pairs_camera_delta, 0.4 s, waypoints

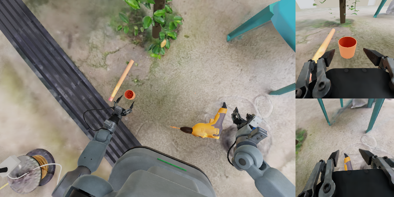R 482 66 900, 33 -54 77, 86 51 -1, 66. L -131 2 1165, 45 -78 43, 89 43 -15, 88. Camera 1189, -12 -9 -99

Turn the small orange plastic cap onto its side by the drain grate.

R: position x=+0 y=+0 z=+0 grip=+1 | L: position x=+12 y=-28 z=+19 rotation rx=-0.2 ry=+0.0 rz=-0.4 grip=-7
